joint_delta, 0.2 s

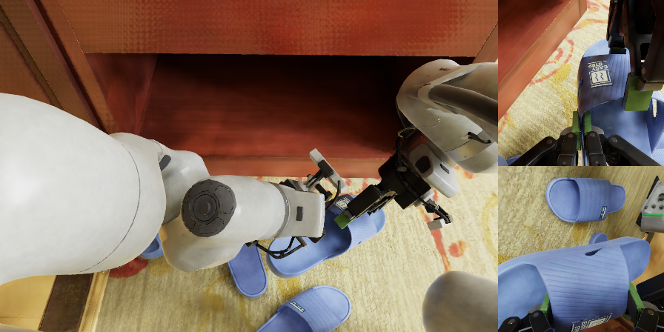R joints -30 -29 29 -163 51 103 115, 255 -170 175, -26 61 -75, -41 63 66, 82. L joints -13 -9 -34 -166 28 201 -17, 279 -102 181, 36 -55 -75, -86 -50 -5, 7. Camera -46 47 801, 58 -4 -81, -6 -100 0

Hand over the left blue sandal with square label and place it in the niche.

R500500500500500500500461 L500500500500500500500522
